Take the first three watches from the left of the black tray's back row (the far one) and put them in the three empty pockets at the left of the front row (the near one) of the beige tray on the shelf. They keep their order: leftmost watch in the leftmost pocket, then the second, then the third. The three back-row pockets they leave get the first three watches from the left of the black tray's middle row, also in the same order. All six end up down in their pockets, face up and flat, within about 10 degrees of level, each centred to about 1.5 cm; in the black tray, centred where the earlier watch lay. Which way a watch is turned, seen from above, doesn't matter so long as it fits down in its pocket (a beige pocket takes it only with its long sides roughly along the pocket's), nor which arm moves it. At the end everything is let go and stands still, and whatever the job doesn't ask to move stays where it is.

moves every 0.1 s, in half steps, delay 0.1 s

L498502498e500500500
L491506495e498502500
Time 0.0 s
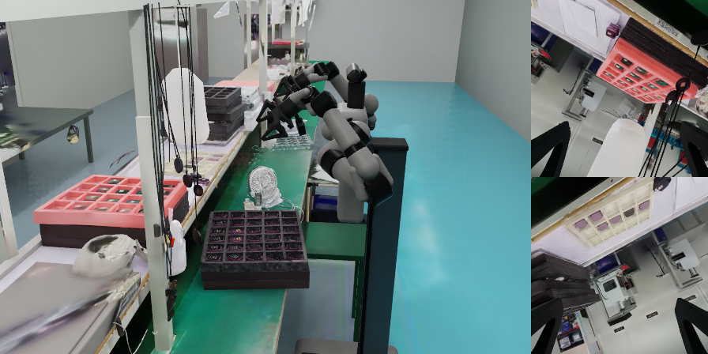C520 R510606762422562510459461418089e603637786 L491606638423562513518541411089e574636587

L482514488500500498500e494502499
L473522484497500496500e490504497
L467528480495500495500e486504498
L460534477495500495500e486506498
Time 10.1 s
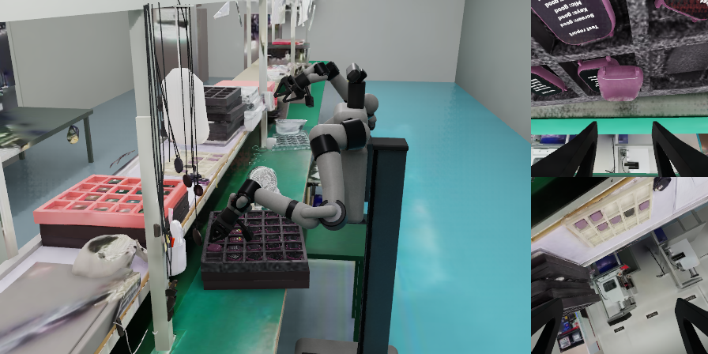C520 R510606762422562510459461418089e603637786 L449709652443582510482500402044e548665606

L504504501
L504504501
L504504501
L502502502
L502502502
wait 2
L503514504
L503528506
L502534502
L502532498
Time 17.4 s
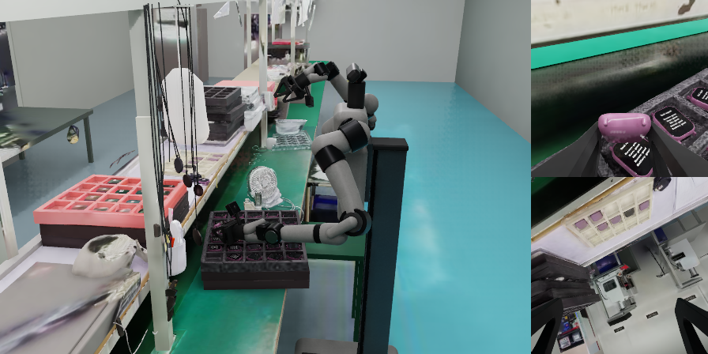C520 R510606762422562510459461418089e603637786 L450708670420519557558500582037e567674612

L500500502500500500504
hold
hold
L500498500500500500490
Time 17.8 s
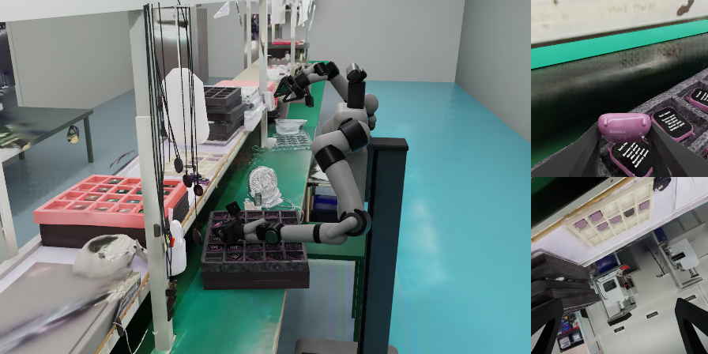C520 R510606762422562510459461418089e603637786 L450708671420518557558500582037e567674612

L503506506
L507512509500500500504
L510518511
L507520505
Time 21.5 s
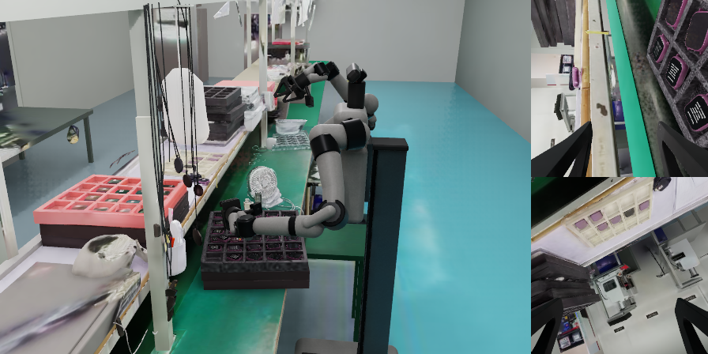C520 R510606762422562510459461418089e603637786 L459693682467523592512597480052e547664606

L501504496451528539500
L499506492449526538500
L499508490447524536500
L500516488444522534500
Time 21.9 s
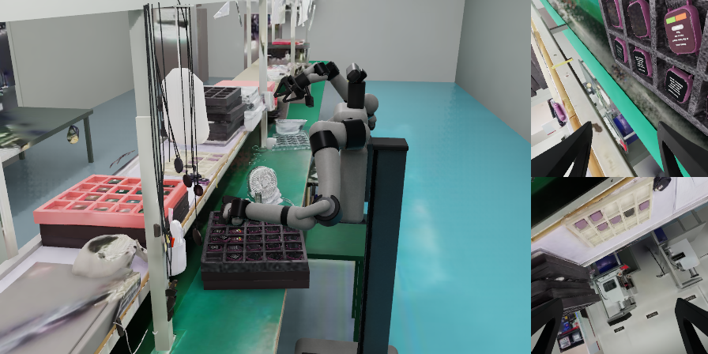C520 R510606762422562510459461418089e603637786 L459696680474548584480582447052e542659603

L496518484442520533500
L493514483444520532500
L488510475442516533500
L484512470440510533500
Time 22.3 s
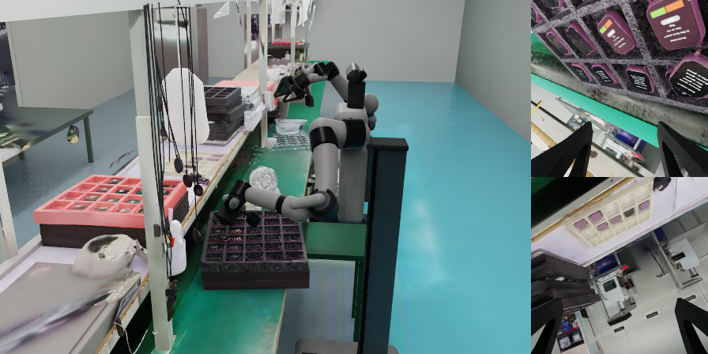C520 R510606762422562510459461418089e603637786 L459700677471573562455547424052e539654601

L484514472440510531500
L486512474442510531500
L488518484466506519500
L491526495491502507500
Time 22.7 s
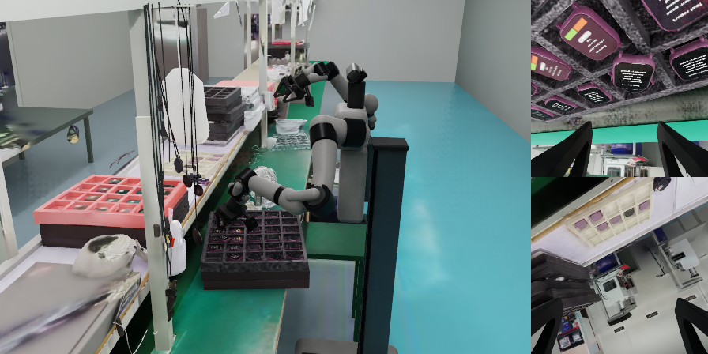C520 R510606762422562510459461418089e603637786 L457705671458585532444504417052e536651601

L495526497
L499512506
L499504506e493486497
L501502506e493486495
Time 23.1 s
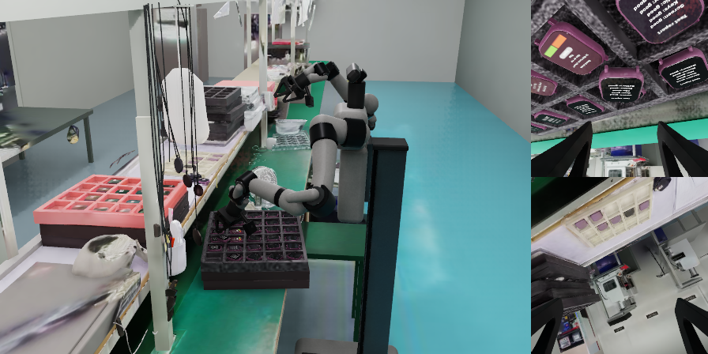C520 R510606762422562510459461418089e603637786 L456709670457585530444500417052e536651601

L496496499
L492494497
L494494499
L494496499
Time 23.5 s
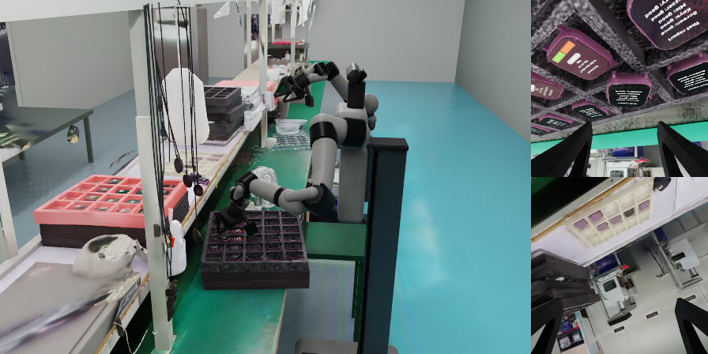C520 R510606762422562510459461418089e603637786 L457709671457585530443501418052e535650601

L496496499
L496496501
hold
hold
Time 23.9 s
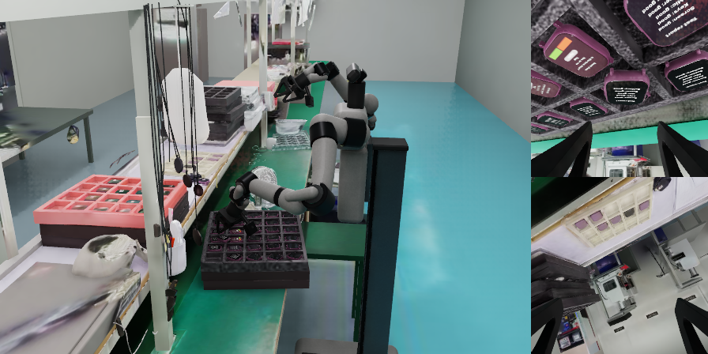C520 R510606762422562510459461418089e603637786 L456709671457585530444500417052e535649601

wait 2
L502514500500500500493
L502528498500500500493
L504534499
L511536507e494490501
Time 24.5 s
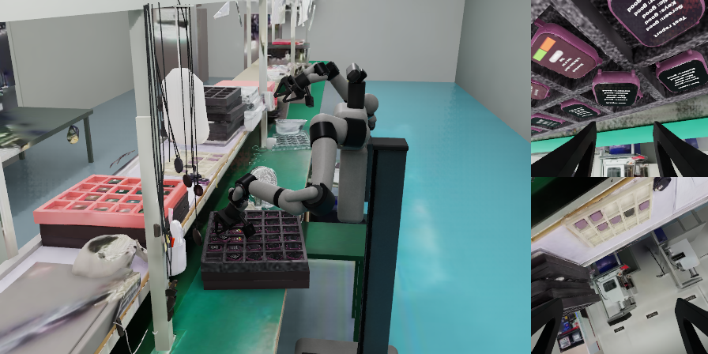C520 R510606762422562510459461418089e603637786 L455711669455585529444499417046e535649601

L509526507e490484497
L500514498
L495508497
L503514504
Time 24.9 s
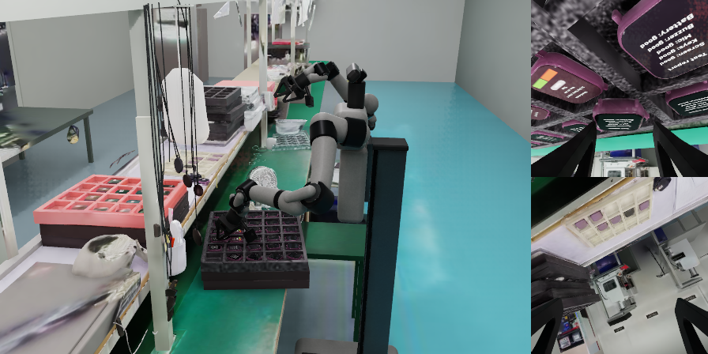C520 R510606762422562510459461418089e603637786 L456716670456585530444500417046e534648601

L504512501e492486499
L506508499e492484497
L499500496
L496498499
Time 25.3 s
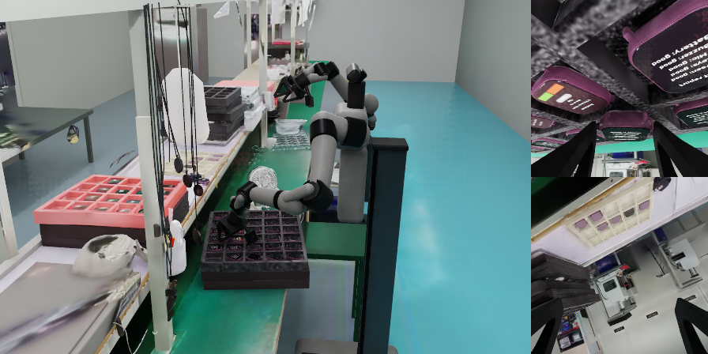C520 R510606762422562510459461418089e603637786 L457718671457585530444501417046e533647601

hold
hold
hold
L500500500500500500483
L502500500500500500483
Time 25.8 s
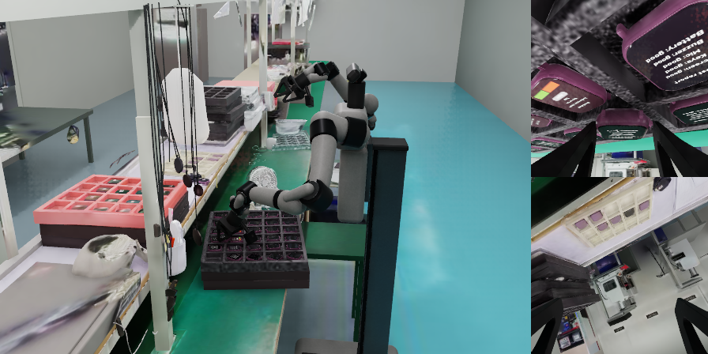C520 R510606762422562510459461418089e603637786 L456717670457585530444501417042e533647601

L502500500500500500491
L502500502500500500492
L502502500500500500492
L498492500
L494482503
L494470501
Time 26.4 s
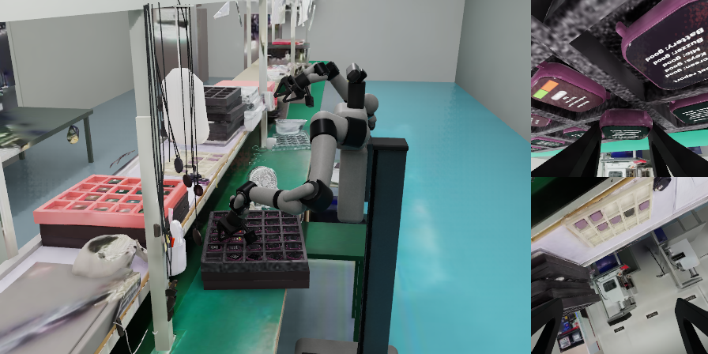C520 R510606762422562510459461418089e603637786 L456717671457585530444501417037e533646600

L494462499e488470490
L497444507e488464488
L500428514
L499410553501494504490
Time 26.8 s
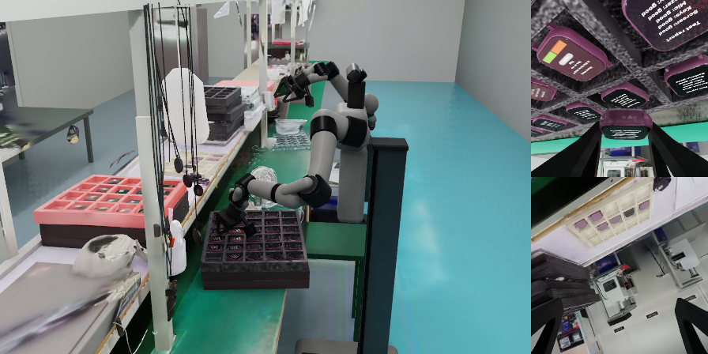C520 R510606762422562510459461418089e603637786 L456709672457585530444501417037e531642599

L497402575501488504490
L502396601505490503490
L499392603505490505490
L493398608505490505490
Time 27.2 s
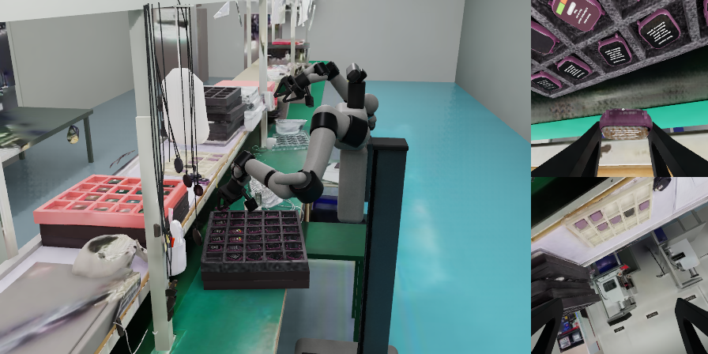C520 R510606762422562510459461418089e603637786 L455690685453584526453500412037e525640604

L486404613505490505490
L466416616505488507490
L454428620507488505490e440502606
L441450622507488503490e447504621
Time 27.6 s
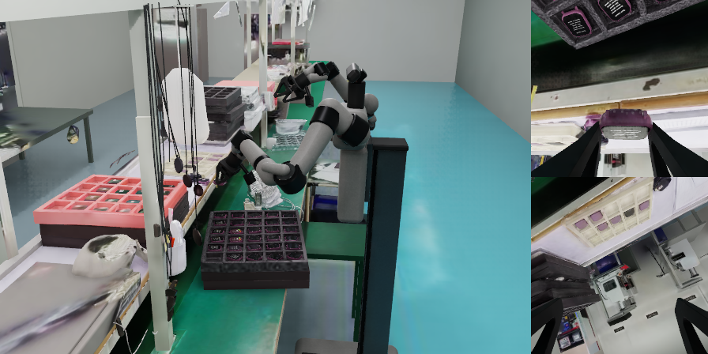C520 R510606762422562510459461418089e603637786 L450673707447582523461500408037e514638619

L431464623507488505490
L421474614505488505490
L427482613505492503490
L447488596505496503490
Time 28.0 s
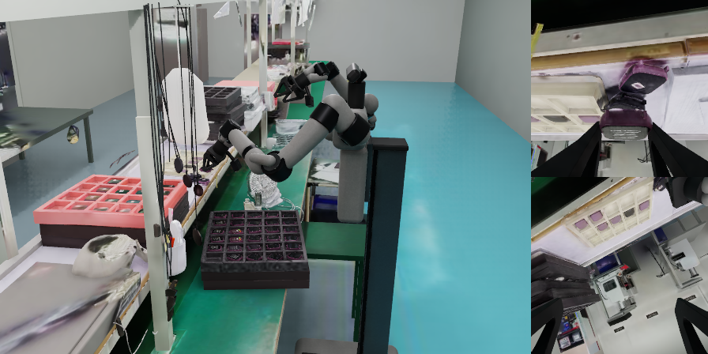C520 R510606762422562510459461418089e603637786 L435669728444581519471502404037e505636642

L465490580505498503490
L476500560
L482508547
L493504533
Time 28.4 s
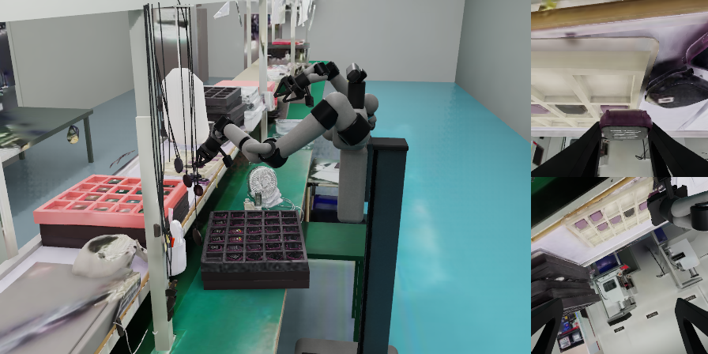C520 R510606762422562510459461418089e603637786 L427670741442580518473503404037e503631659

L497498523
L497494510
L499496504
L498496502
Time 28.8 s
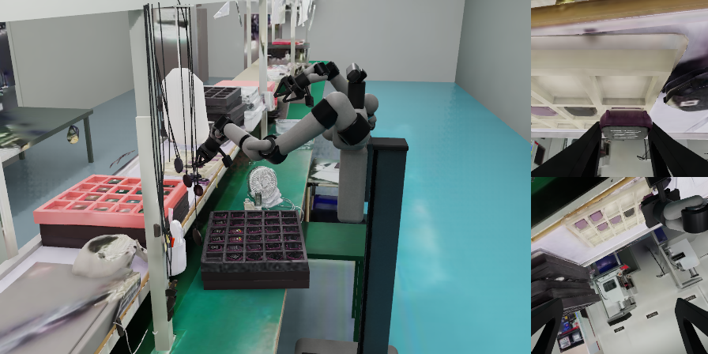C520 R510606762422562510459461418089e603637786 L426671745442579519473503404037e503630663

L498496502
L498496502
L498496502
hold
hold
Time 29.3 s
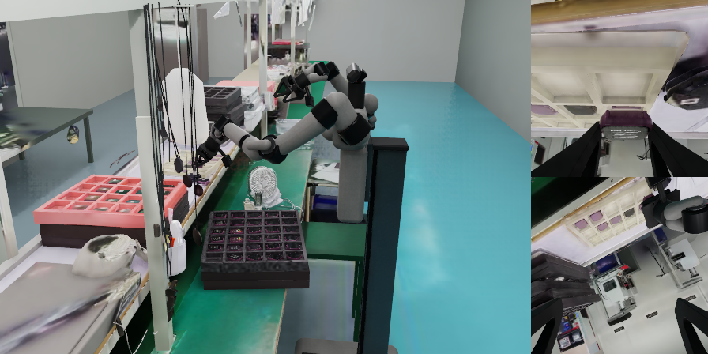C520 R510606762422562510459461418089e603637786 L426670745442579519473503404037e503630663

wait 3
L500512500
L500524502
L502534502
L507542503
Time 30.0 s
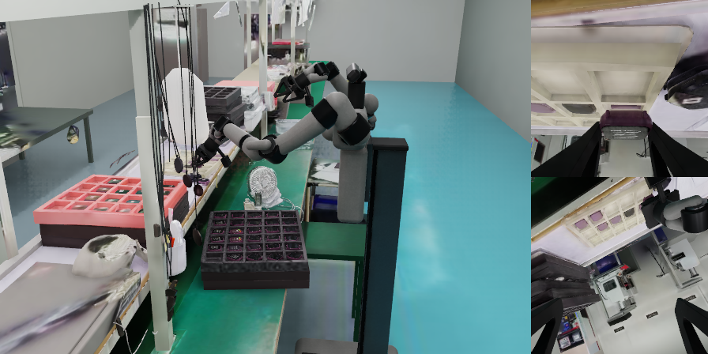C520 R510606762422562510459461418089e603637786 L425671745441579519473504404037e503630663

L507534503
L504526501
L505514503500500500514
L506510501500500500506
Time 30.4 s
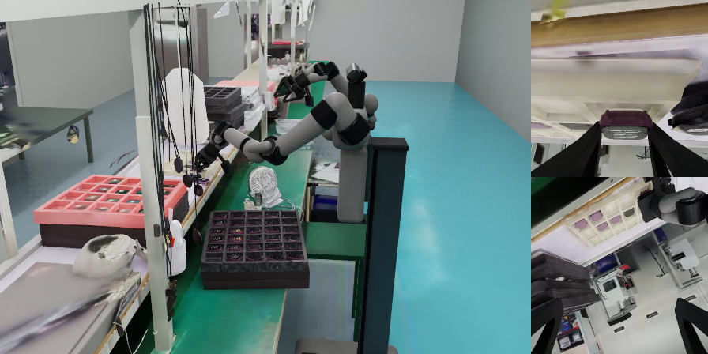C520 R510606762422562510459461418089e603637786 L425676745441579519473504404038e503631664

L506508501
L504506499
L504506499
L504506499
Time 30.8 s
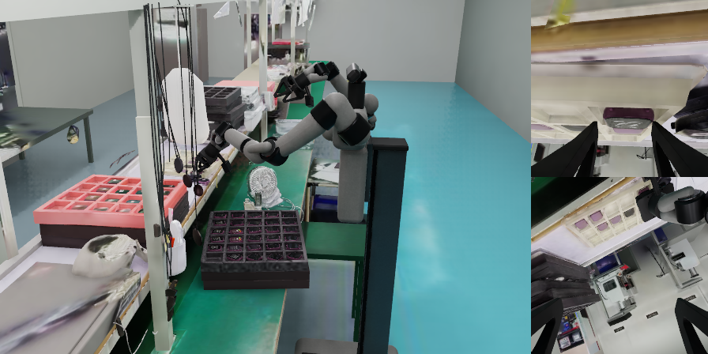C520 R510606762422562510459461418089e603637786 L426677746441579520473504404043e504632664

L504506499
L500504498
hold
hold
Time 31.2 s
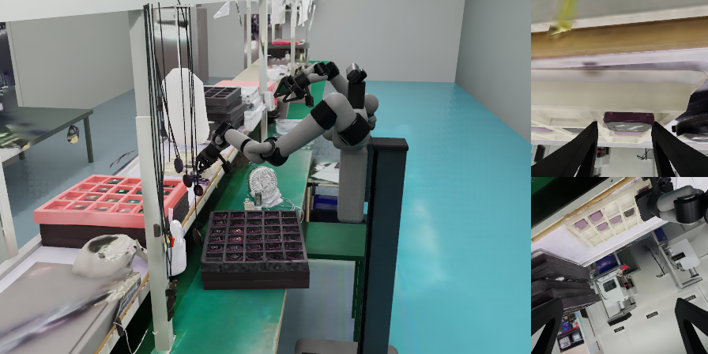C520 R510606762422562510459461418089e603637786 L426677746442579520473504404043e504632664

hold
L500484500
L500470500
L511458478500498498500
L522450458
L539474420498494498500
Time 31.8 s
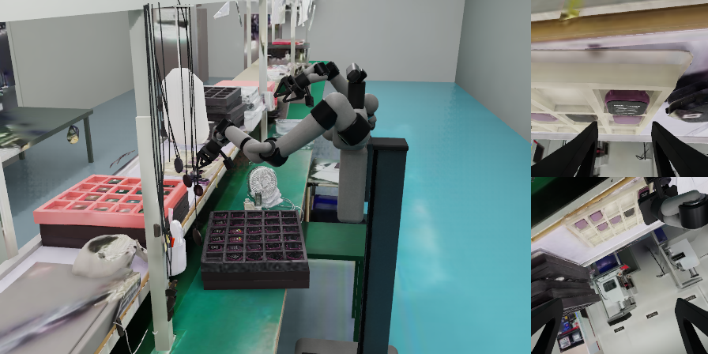C520 R510606762422562510459461418089e603637786 L428671744442579519474504404043e504633659

L557502389493490495500
L562518372493488493500
L563518374493488493500
L555524375495488493500
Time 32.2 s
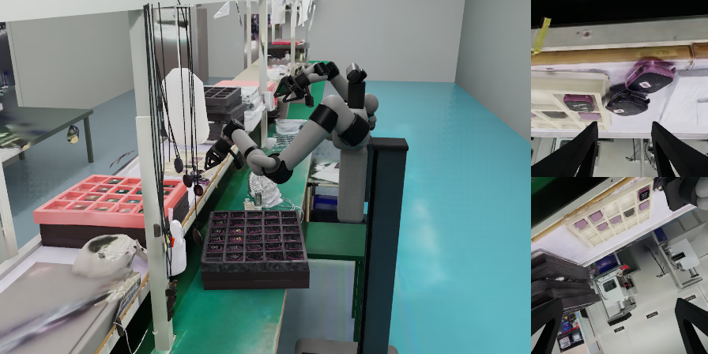C520 R510606762422562510459461418089e603637786 L440668724443581514479502402043e507640639

L547532374495488493500
L532548370495484495500e549494388
L524558373495484497500e554486395
L515570377497486496500
